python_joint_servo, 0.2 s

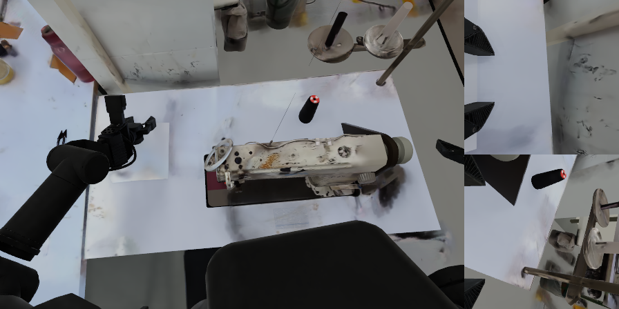R joints 25 -37 -52 -104 -13 32 72, 369 -545 185, 70 40 -59, 50 -87 1, 108. L joints -29 56 -47 -93 76 30 25, 550 323 12, 68 -5 -73, -8 -100 0, 62. Camera 140 47 814, 31 -3 -95, -9 -100 0
right.servo_j([0.440, -0.648, -0.906, -1.818, -0.220, 0.551, 1.264])
right.gripper.move(0.108)
left.servo_j([-0.499, 0.971, -0.814, -1.622, 1.323, 0.516, 0.443])
left.gripper.move(0.062)

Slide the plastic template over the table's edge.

left.servo_j([-0.411, 1.040, -0.804, -1.720, 1.347, 0.458, 0.490])
left.gripper.move(0.063)
